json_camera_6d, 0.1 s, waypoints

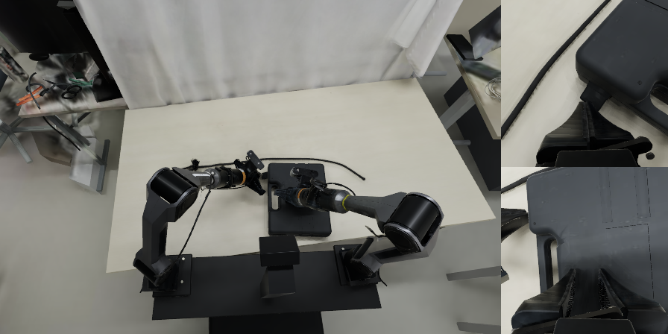R 148 103 935, -17 10 98, 97 20 14, 25. L 32 34 1020, 51 1 86, 60 71 -37, 0. Camera 956, -1 -45 -89
{"right": {"position": [0.148, 0.103, 0.935], "rotation": [0.181, -0.975, 0.127, 0.970, 0.198, 0.144], "gripper": 0.025}, "left": {"position": [0.032, 0.034, 1.020], "rotation": [0.611, -0.704, -0.362, 0.601, 0.710, -0.366], "gripper": 0.000}}

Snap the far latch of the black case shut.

{"right": {"position": [0.162, 0.122, 0.944], "rotation": [0.154, -0.974, 0.167, 0.981, 0.170, 0.090], "gripper": 0.026}, "left": {"position": [0.041, 0.040, 1.023], "rotation": [0.609, -0.702, -0.370, 0.589, 0.712, -0.381], "gripper": 0.000}}
